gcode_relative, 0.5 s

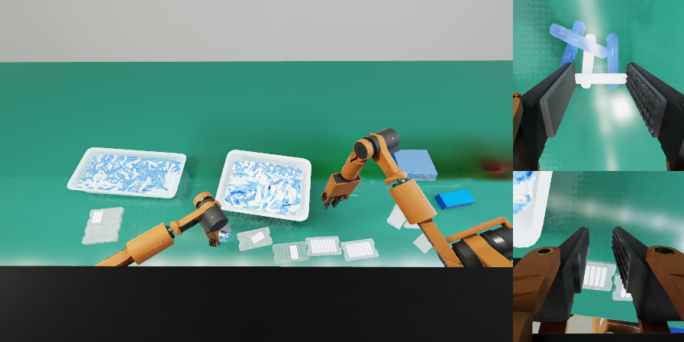R 430 -263 134, 0 0 -100, 19 -98 0, 21. L 349 148 17, 0 0 -100, -99 13 0, 44. Base. Camera 60 0 944, 53 0 -85, 0 -100 0

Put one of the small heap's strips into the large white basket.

T1 G91 G1 X0.0 Y0.0 Z0.0 A0.0 B0.0 C0.0 S22.2
T2 G91 G1 X3.7 Y0.3 Z77.1 A-1.5 B-0.5 C13.7 S40.1
